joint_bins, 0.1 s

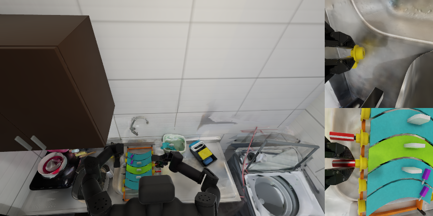R joints -44 -29 67 -97 8 43 53, 448 -5 45, 12 41 -91, 98 8 17, 17. L joints -67 38 -87 -54 -71 -37 -58, 553 432 27, 28 52 -81, -27 85 45, 21. Camera -107 -14 1352, 70 -3 -72, -1 -100 3

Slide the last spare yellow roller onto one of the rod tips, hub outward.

128 128 128 128 128 128 128 0 126 131 130 122 132 126 121 0
